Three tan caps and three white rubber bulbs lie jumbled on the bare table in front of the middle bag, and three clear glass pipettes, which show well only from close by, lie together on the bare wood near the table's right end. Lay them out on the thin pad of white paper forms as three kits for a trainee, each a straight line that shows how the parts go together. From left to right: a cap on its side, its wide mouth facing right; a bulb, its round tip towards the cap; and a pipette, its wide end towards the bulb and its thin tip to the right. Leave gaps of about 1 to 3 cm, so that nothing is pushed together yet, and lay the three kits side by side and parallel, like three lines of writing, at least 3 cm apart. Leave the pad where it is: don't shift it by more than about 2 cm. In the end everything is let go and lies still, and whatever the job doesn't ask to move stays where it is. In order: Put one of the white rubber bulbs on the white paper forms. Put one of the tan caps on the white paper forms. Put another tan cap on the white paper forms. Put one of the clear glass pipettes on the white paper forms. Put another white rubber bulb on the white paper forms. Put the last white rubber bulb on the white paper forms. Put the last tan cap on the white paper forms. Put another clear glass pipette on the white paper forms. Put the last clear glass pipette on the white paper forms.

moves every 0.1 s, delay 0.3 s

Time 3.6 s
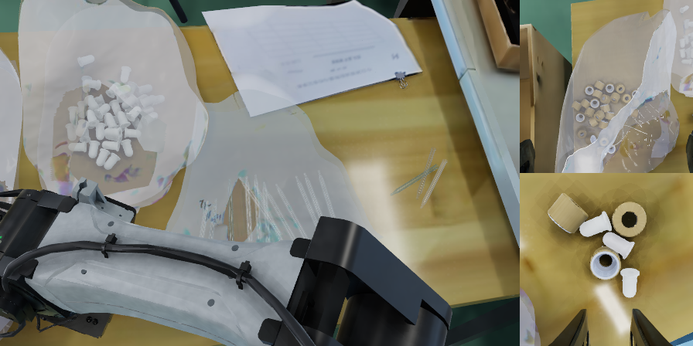C561 R482667293506599516595499470027 L422601311496588548599499511098

R502498501
R502498500
R502498500
R502498501
R502498500
R502498500
R502498501
R502498501
R502498500
R502498500
R509502503
R515506505501500501500
R514505506
R506503507502500503500
R496499509503499505500
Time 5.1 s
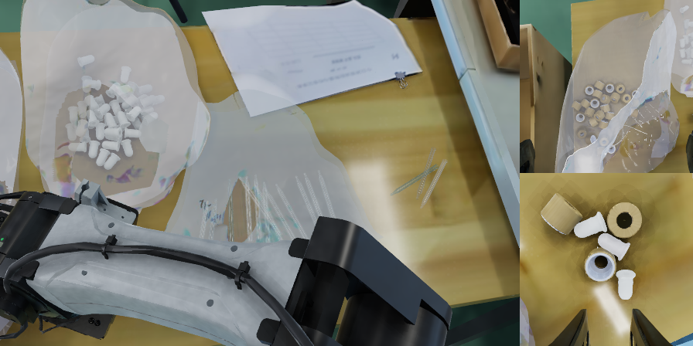C561 R484668292508598516595497470027 L422601311496588548599499511098

R495500507503499504500
R498502506502499502500
R499502506
R500504505
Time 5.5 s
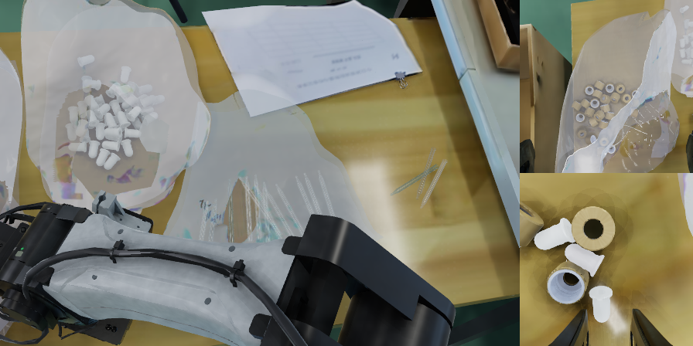C561 R487673292509598515595496469027 L422601311496588548599499511098

R501504505
R499502502
R497501500501498500500
R498500499
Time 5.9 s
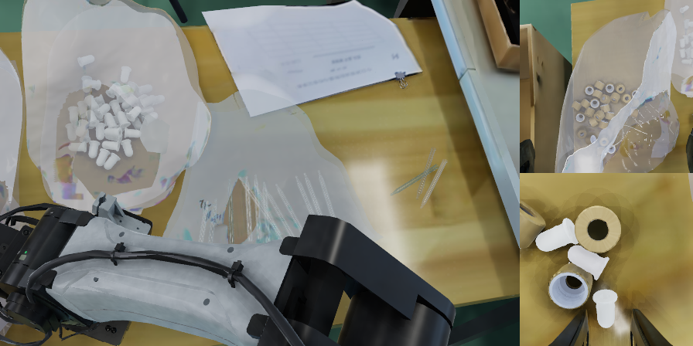C561 R486674292508598516595498469027 L422601311496588548599499511098

hold
hold
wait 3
R499500501500499500481
R499500501500499500481
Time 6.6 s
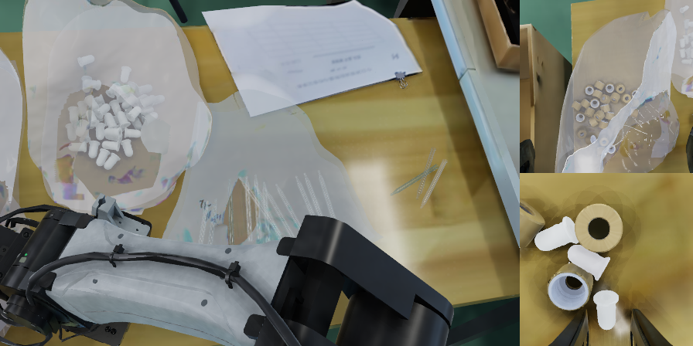C561 R486675292508598516595498469027 L422601311496588548599499511098

R499500501500499500491
hold
hold
hold
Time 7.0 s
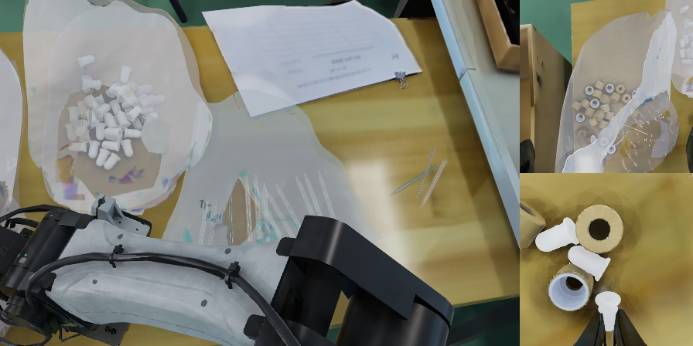C561 R486675292508598516595498469009 L422601311496588548599499511098

R497484501501499502500
R495467501501500503500
R500455505501500503500
R504446509502501503500
R520453513501503501500
